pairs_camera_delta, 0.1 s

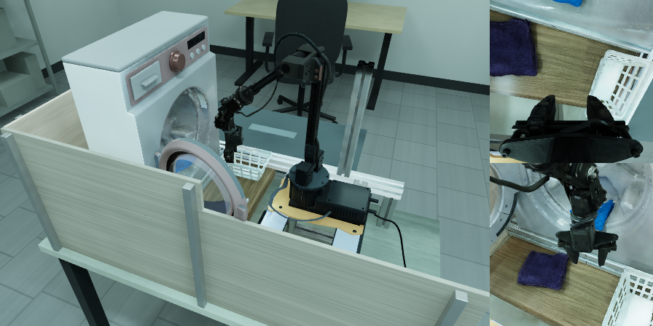R -38 -23 1050, 5 73 68, 13 -68 72, 40. Camera 752, 0 -80 -60

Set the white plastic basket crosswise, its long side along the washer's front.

position x=+10 y=-3 z=+27 rotation rx=+0.9 ry=+4.2 rz=+3.6 grip=-1
